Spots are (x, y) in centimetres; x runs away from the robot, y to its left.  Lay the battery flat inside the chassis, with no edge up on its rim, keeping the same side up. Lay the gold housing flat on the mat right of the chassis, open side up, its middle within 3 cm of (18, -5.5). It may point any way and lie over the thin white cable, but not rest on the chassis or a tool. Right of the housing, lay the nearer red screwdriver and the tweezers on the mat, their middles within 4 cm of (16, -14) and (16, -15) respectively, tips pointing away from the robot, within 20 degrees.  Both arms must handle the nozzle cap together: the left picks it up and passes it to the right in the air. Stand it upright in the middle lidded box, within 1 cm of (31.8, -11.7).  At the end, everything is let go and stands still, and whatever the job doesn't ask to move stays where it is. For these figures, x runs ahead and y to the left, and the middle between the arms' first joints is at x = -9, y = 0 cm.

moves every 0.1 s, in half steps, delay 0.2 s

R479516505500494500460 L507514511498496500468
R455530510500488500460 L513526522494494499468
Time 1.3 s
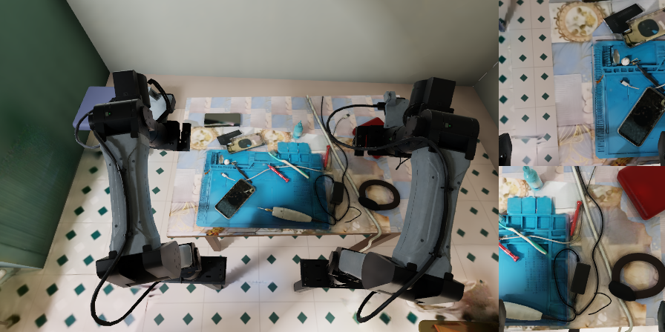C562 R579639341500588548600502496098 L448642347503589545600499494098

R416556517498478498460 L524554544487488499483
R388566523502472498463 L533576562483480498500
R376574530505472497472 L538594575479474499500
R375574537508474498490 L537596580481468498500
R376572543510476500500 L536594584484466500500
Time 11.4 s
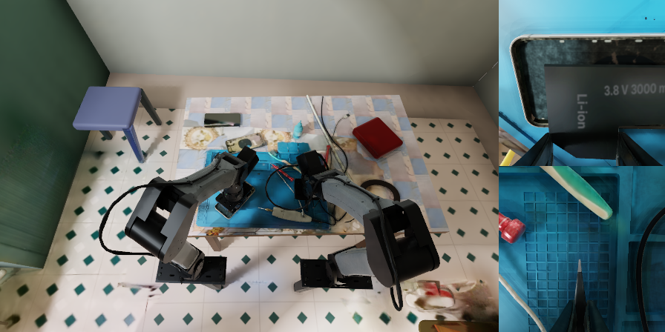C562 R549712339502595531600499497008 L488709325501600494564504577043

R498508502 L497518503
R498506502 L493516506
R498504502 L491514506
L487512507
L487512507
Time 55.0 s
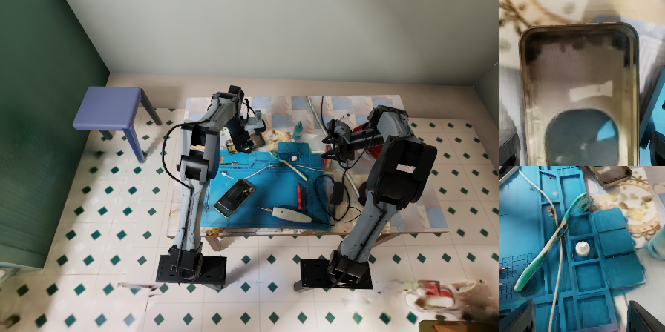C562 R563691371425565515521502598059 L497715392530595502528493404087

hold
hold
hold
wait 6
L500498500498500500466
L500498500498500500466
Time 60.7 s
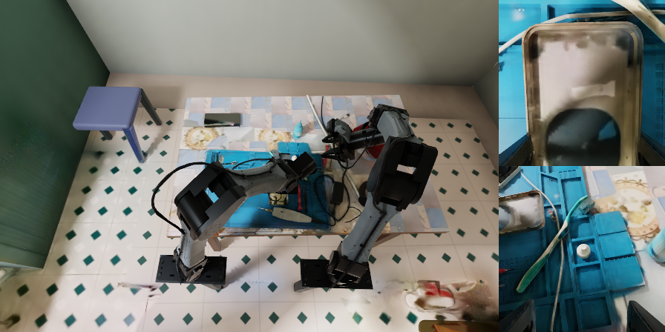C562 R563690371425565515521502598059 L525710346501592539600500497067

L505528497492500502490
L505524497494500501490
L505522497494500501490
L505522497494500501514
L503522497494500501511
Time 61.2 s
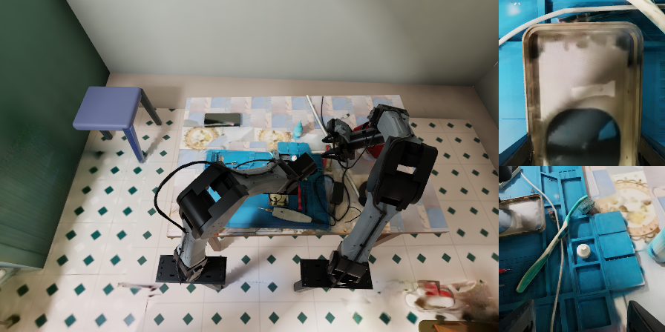C562 R563690371425565515521502598059 L525711346501593538600500497067

L503518497494500501508
L503512497
L504504499
hold
L500480498
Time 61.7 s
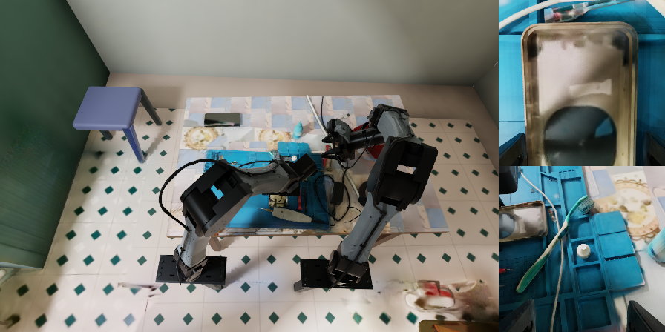C562 R563690371425565515521502598059 L526714346500593536600501497078

L496458499
L487426495
L477400491
L441382476
L410378463
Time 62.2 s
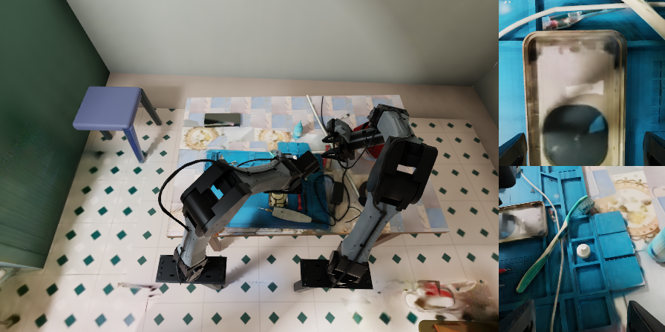C562 R563690371425565515521502598059 L527710346500594535600501497078

L385390453
L370410443495502507500
L387440446494504510500
L409458453492506510500
L443482464492506510500
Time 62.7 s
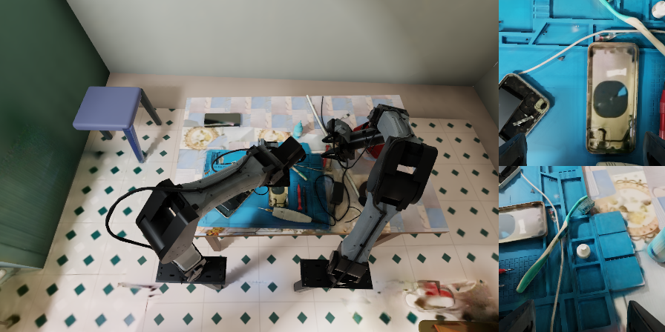C562 R563690371425565515521502598059 L512686341504592538600496500078

L464498475494506510500
L477506481495504507500
L482506486497504505500
L485504487497504505500
L485502489
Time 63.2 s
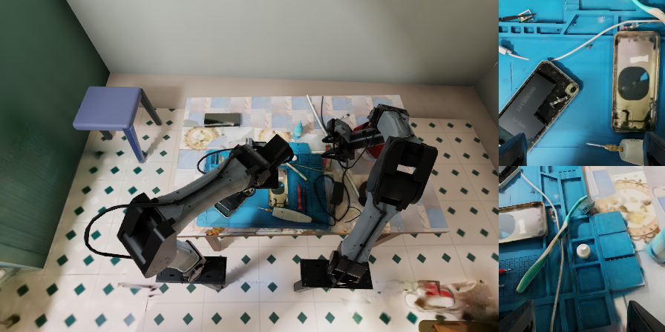C562 R563690371425565515521502598059 L505682338502593536600498499078

L488500491
L491498496
L496498499
hold
hold
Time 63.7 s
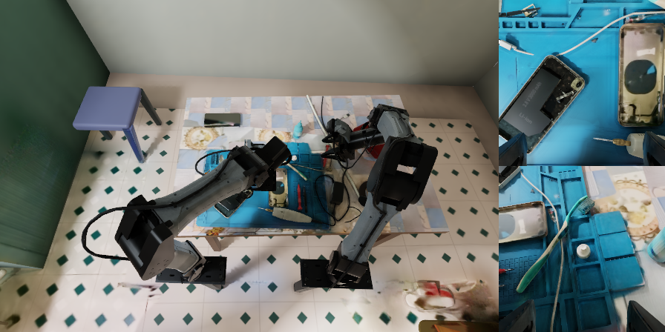C562 R563690371425565515521502598059 L503682336501594535600500498078

hold
hold
hold
hold
hold
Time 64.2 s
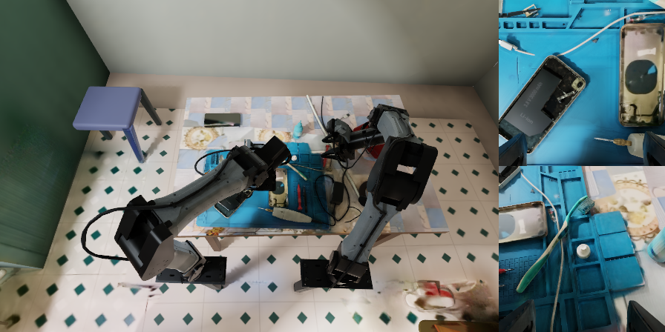C562 R563690371425565515521502598059 L503682336501594535600500497078

hold
hold
hold
hold
hold
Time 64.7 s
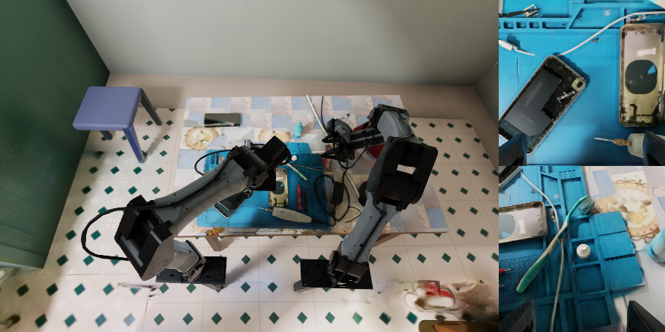C562 R563690371425565515521502598059 L503682336501594535600500497078

hold
hold
hold
hold
hold
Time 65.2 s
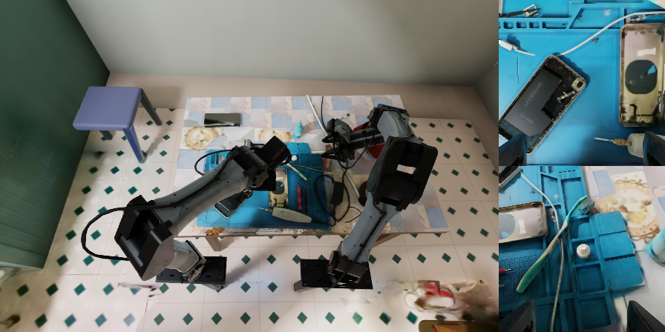C562 R563690371425565515521502598059 L503682336501594535600500497078

done
